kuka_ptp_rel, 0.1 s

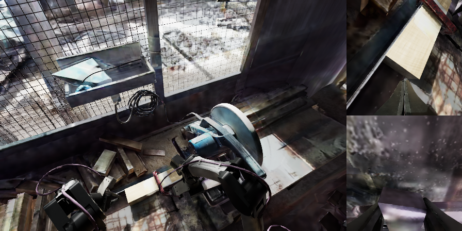R joints 38 112 70 -53 9 -67, 268 -56 25, 3 -18 -98, 97 26 -2, 44. L joints 43 105 57 -63 43 80, 247 302 69, 28 -67 -68, -56 -69 45, 0. Camera -90 59 908, 70 -4 -71, -9 -100 -3

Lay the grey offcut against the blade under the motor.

R: PTP_REL {A1 -0.90, A2 1.95, A3 2.79, A4 -0.25, A5 0.19, A6 -1.52}
R: GRIP(0.0)
